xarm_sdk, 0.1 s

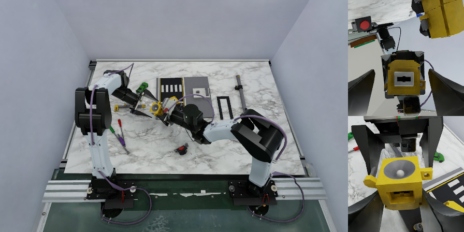R 327 101 120, 52 85 -10, 83 -48 28, 45. L 337 130 123, -21 -81 -55, 85 -43 31, 76. Camera -108 40 840, 49 -1 -87, -1 -100 0
right.set_servo_cartesian([327.3, 101.5, 119.8, 110.1, -72.7, 129.3])
right.set_gripper_position(440)
left.set_servo_cartesian([336.5, 129.7, 123.2, 150.7, 50.9, 39.9])
left.set_gripper_position(752)

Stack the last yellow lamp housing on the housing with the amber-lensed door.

right.set_servo_cartesian([328.3, 100.8, 121.8, 109.5, -72.9, 129.5])
right.set_gripper_position(0)
left.set_servo_cartesian([338.4, 128.5, 129.1, 148.1, 49.7, 38.0])
left.set_gripper_position(754)
